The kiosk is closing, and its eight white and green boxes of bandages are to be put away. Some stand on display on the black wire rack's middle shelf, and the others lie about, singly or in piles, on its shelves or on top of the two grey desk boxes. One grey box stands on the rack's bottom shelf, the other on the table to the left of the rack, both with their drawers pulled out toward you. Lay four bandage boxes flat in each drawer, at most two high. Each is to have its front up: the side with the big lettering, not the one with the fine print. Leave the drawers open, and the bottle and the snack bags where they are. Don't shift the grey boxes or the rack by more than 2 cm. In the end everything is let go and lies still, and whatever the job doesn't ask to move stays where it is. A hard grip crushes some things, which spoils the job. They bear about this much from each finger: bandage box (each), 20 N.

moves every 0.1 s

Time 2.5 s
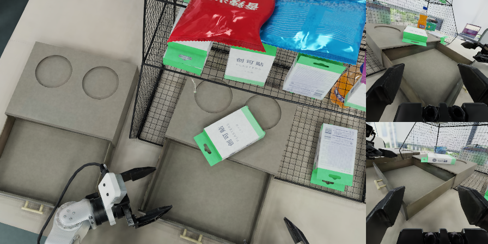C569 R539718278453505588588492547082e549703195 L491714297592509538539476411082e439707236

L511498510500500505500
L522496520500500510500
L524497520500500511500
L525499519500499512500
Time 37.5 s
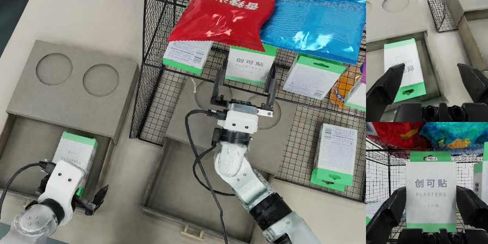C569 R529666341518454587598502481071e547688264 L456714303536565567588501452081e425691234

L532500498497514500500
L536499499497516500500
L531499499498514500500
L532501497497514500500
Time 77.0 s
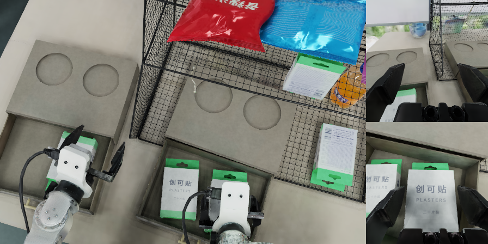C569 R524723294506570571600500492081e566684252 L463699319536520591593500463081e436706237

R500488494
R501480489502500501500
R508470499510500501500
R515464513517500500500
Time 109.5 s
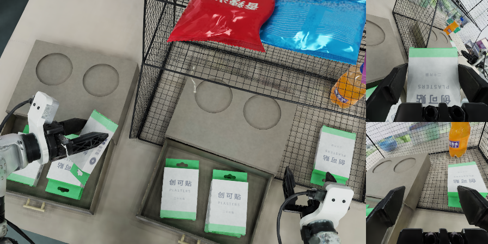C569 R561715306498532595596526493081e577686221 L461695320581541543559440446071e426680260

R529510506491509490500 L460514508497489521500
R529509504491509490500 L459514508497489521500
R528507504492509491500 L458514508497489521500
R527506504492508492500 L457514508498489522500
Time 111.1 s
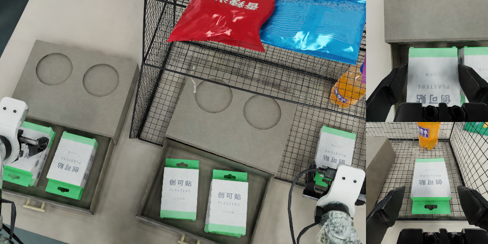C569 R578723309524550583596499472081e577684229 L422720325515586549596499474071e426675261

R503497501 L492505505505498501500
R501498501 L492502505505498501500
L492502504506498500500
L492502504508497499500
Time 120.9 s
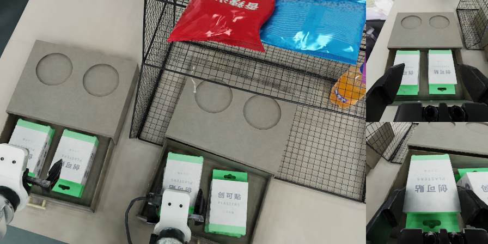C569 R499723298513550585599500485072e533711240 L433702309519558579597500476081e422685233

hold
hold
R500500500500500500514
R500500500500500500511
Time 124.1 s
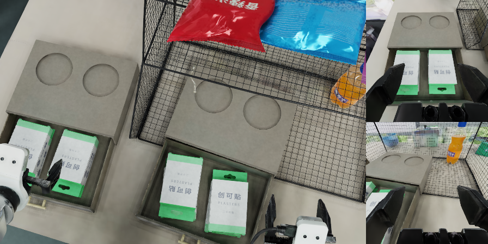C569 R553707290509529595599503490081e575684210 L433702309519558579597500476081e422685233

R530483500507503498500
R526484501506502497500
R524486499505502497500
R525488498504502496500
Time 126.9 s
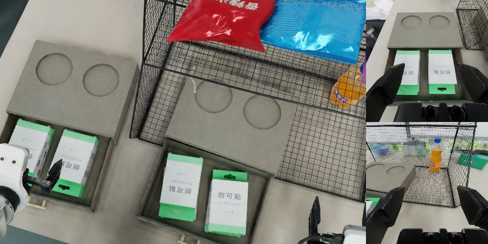C569 R571700288514520597599499486081e576670204 L433702309519558579597500476081e422685233

hold
hold
hold
hold
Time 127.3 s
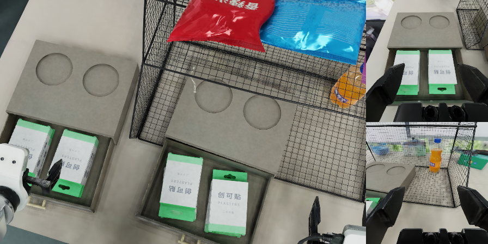C569 R571700288514520597599499486081e576670204 L433702309519558579597500476081e422685233

hold
hold
hold
hold
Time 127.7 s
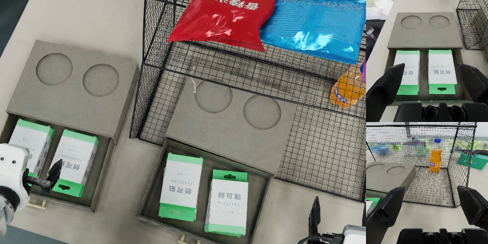C569 R571700288514520597599499486081e576670204 L433702309519558579597500476081e422685233

done
